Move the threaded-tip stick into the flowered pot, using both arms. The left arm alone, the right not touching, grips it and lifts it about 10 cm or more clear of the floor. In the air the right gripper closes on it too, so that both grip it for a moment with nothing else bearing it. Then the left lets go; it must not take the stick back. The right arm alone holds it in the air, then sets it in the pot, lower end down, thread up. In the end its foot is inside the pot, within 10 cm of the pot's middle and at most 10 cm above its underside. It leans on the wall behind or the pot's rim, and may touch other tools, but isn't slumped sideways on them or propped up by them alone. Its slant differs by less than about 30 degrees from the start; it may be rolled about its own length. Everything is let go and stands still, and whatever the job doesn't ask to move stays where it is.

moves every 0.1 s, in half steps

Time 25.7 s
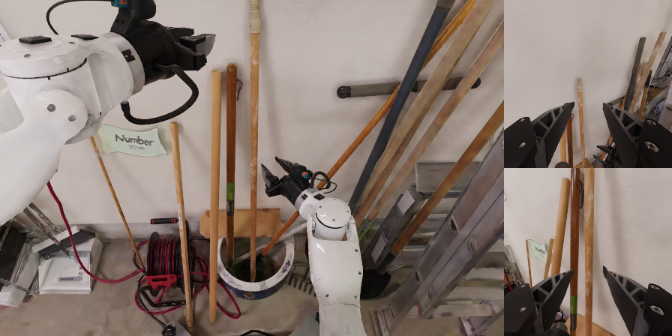C552 R514674393448514584585510551051e543661261 L480565373551521583586493449051e398593275

hold
hold
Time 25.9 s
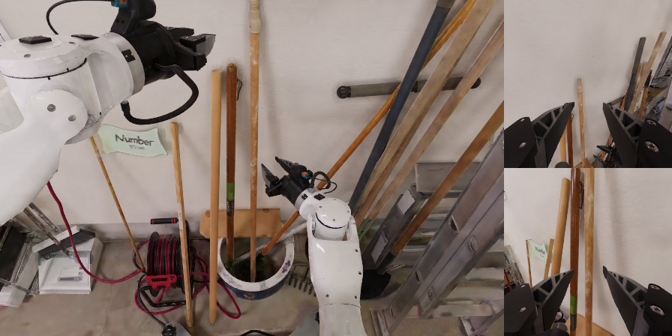C552 R514674393448514584585510551051e543661261 L480565373551521583586493449051e398593275

hold
hold
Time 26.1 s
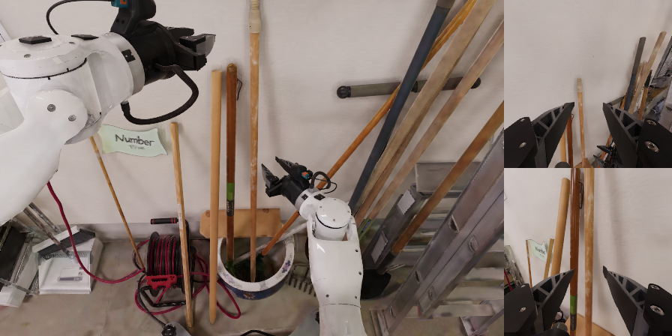C552 R514674393448514584585510551051e543661261 L480565373551521583586493449051e398593275

hold
hold
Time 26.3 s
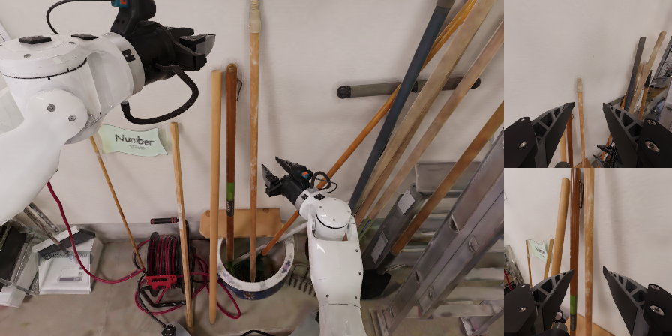C552 R514674393448514584585510551051e543661261 L480565373551521583586493449051e398593275

hold
hold
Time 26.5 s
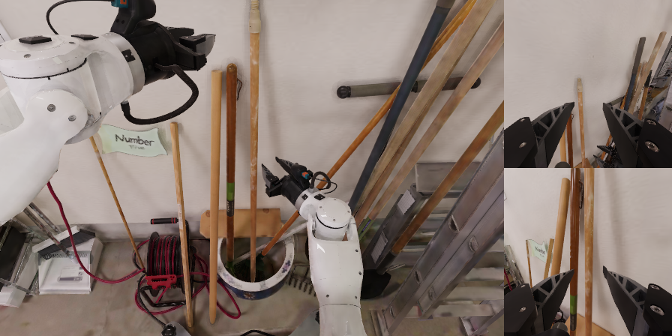C552 R514674393448514584585510551051e543661261 L480565373551521583586493449051e398593275

hold
hold
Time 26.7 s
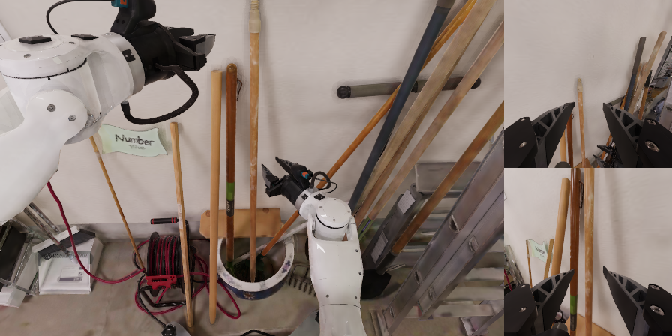C552 R514674393448514584585510551051e543661261 L480565373551521583586493449051e398593275

done
